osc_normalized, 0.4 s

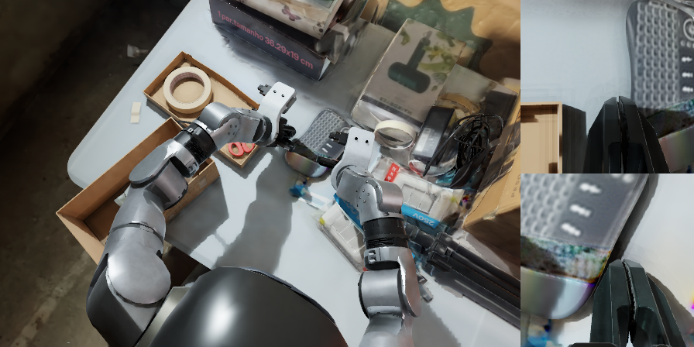R 369 -5 12, 43 21 -88, 26 -96 -10, 0. L 387 114 25, 51 -39 -77, -16 -92 36, 0. Camera 95 25 734, 24 14 -96, 50 -87 0

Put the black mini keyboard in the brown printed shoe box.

[0.025, 0.014, 0.007, 0.019, -0.051, -0.022, 1.00, 0.034, -0.036, -0.051, -0.007, -0.024, 0.008, 1.00]
